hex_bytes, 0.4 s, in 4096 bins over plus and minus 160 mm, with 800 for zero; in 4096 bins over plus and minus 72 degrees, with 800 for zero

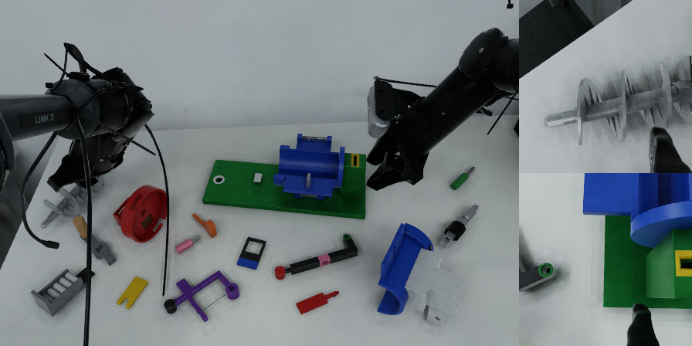R 153 480 463, -50 86 7, 16 1 99, 45. L -295 472 467, -54 79 28, 56 9 82, 22. Camera 547, -4 72 69, 100 5 0

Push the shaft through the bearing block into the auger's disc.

8008008008008008008B77FA8048C1800800800C99
